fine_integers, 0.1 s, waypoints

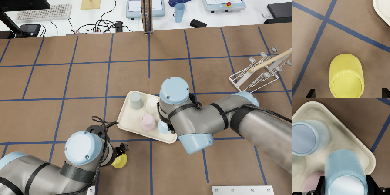R 371 -79 110, 1 0 -100, -89 -45 0, 61. L 231 146 106, 0 0 -100, 45 -89 0, 87. Camera 181 -22 795, 42 4 -91, -2 -100 -5
37071,-7916,10959,-26774,16415,-86,6107,23117,14602,10554,30520,7340,1,8745

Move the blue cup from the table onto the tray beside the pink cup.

37071,-7916,8959,-26765,16443,-4,2036,23117,14602,8554,30576,7365,8,8779
